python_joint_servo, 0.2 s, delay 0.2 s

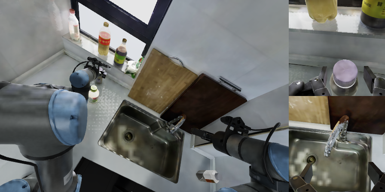R joints -73 -55 -112 -77 83 15, 377 -338 258, 45 0 -89, -1 -100 0, 88. L joints -74 -115 -119 18 77 9, 706 276 8, 82 -1 -58, -1 -100 0, 60. Camera 141 74 695, 58 -19 -79, 20 -91 37
right.servo_j([-1.277, -0.959, -1.954, -1.346, 1.442, 0.267])
right.gripper.move(0.088)
left.servo_j([-1.292, -2.014, -2.071, 0.309, 1.337, 0.155])
left.gripper.move(0.060)

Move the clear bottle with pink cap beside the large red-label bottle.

left.servo_j([-1.266, -1.912, -2.072, 0.205, 1.339, 0.153])
left.gripper.move(0.059)
